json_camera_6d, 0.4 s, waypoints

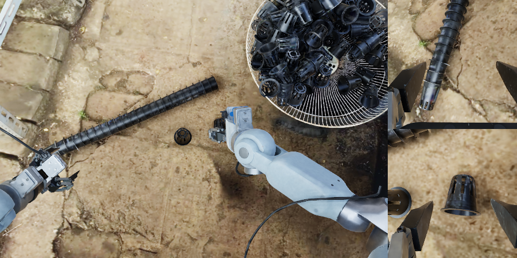R 86 -1 1376, -20 -16 97, 98 -12 18, 67. L -335 84 1216, 30 -29 91, 65 76 3, 78. Camera 1390, 0 -26 -97
{"right": {"position": [0.086, -0.001, 1.376], "rotation": [-0.087, -0.980, -0.178, 0.977, -0.119, 0.179], "gripper": 0.067}, "left": {"position": [-0.335, 0.084, 1.216], "rotation": [0.694, -0.584, -0.421, 0.654, 0.756, 0.028], "gripper": 0.078}}

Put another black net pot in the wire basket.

{"right": {"position": [0.081, -0.005, 1.417], "rotation": [-0.070, -0.983, -0.169, 0.979, -0.100, 0.175], "gripper": 0.068}, "left": {"position": [-0.335, 0.084, 1.216], "rotation": [0.694, -0.585, -0.421, 0.654, 0.756, 0.027], "gripper": 0.079}}
